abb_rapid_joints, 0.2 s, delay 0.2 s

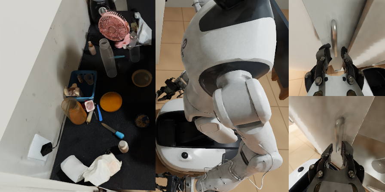R joints -125 -84 78 -84 -109 -9 -39, 194 -62 246, 83 54 -17, 55 -84 1, 26. L joints 119 -77 -105 -65 90 -23 52, 212 405 245, 98 -12 -18, -12 -99 -1, 30. Camera 259 476 1216, 2 -49 -87, -100 -3 0
T_ROB_R: MoveAbsJ [-124.9,-84.4,78.1,-83.8,-109.1,-9.3,-39.4], vmax, fine, tool0;
T_ROB_R: g_MoveTo 26.2;
T_ROB_L: MoveAbsJ [119.1,-76.7,-104.6,-65.0,90.3,-23.1,52.2], vmax, fine, tool0;
T_ROB_L: g_MoveTo 30.1;

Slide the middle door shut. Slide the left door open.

T_ROB_R: MoveAbsJ [-124.6,-84.5,78.1,-83.7,-109.0,-9.5,-39.1], vmax, fine, tool0;
T_ROB_R: g_MoveTo 4.2;
T_ROB_L: MoveAbsJ [118.6,-77.3,-104.4,-65.4,89.9,-23.2,51.3], vmax, fine, tool0;
T_ROB_L: g_MoveTo 4.7;
